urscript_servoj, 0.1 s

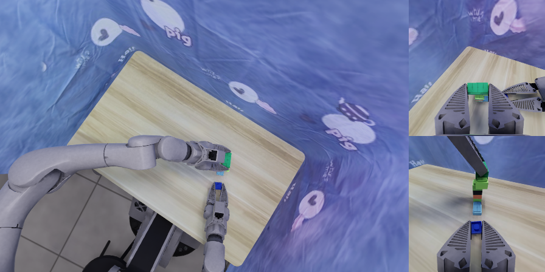R joints -99 -12 -5 -141 1 -66 10, 433 -155 31, 67 21 -72, 29 -96 0, 31. L joints 5 31 75 -94 -55 53 -20, 549 -128 143, 19 -60 -78, -95 -31 1, 61. Camera 498 -51 1012, 11 5 -99, 43 -90 0
servoj([-1.7313, -0.2050, -0.0786, -2.4676, 0.0196, -1.1515, 0.1684]) # right
rq_move(190) # right
servoj([0.0797, 0.5343, 1.3008, -1.6490, -0.9541, 0.9263, -0.3420]) # left
rq_move(125) # left

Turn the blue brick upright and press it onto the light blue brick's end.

servoj([-1.7263, -0.2125, -0.0766, -2.4675, 0.0214, -1.1542, 0.1770]) # right
rq_move(213) # right
rq_move(138) # left
